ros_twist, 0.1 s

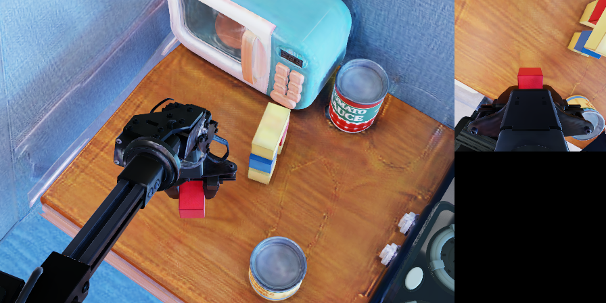R 292 92 90, 1 0 -100, 61 -79 0, 29. Camera 105 -104 781, 32 25 -91, 61 -79 0

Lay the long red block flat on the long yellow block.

twist: {linear: {x: 0.234, y: -0.054, z: 0.113}, angular: {x: 0.00, y: -0.04, z: -0.70}}
gripper: {position: 0.017}
